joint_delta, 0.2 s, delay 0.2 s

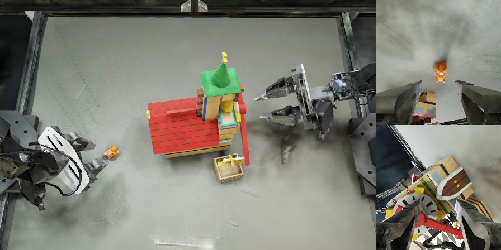R joints -46 3 71 -59 -60 -42, 92 -154 86, -11 94 -33, -52 -34 -78, 44. L joints -30 -13 61 46 43 75, -18 214 60, 33 -38 -87, 74 67 -1, 45. Camera -267 12 839, 38 0 -92, 1 -100 0

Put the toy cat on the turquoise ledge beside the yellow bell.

R500500501501499497499 L514512497503498500501
